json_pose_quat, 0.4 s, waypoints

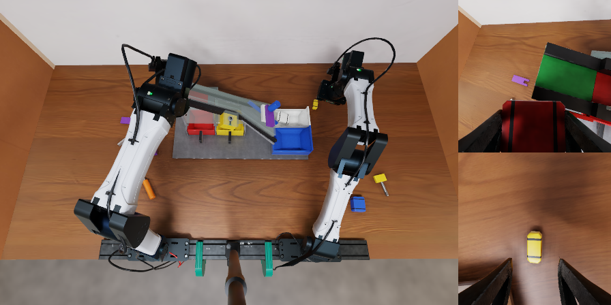R 557 -349 69, 33 7 -94, -23 -96 -15, 41. L 423 215 300, 56 46 -69, 24 -89 -39, 52. Camera 49 9 891, 32 1 -95, 0 -100 -1
{"right": {"position": [0.557, -0.349, 0.069], "rotation": [0.056, -0.977, 0.128, -0.160], "gripper": 0.041}, "left": {"position": [0.423, 0.215, 0.300], "rotation": [0.231, -0.917, -0.053, -0.321], "gripper": 0.052}}

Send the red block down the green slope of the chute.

{"right": {"position": [0.557, -0.349, 0.070], "rotation": [0.056, -0.977, 0.127, -0.161], "gripper": 0.042}, "left": {"position": [0.457, 0.193, 0.303], "rotation": [0.218, -0.915, 0.061, -0.333], "gripper": 0.011}}
